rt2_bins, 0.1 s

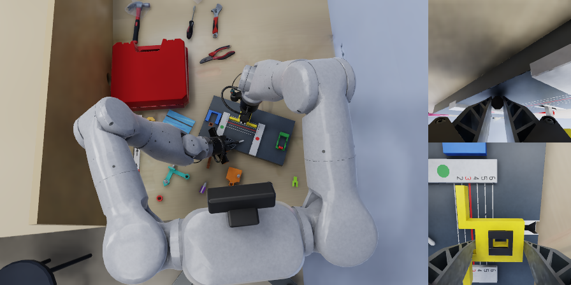R 434 -123 66, 1 -1 -100, 90 -43 1, 48. L 330 -66 33, 20 -74 -65, 97 26 0, 11. Camera 22 50 1057, 30 -3 -95, -10 -99 0

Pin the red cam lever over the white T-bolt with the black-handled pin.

0 128 128 127 128 128 128 241 128 128 128 128 128 128 255
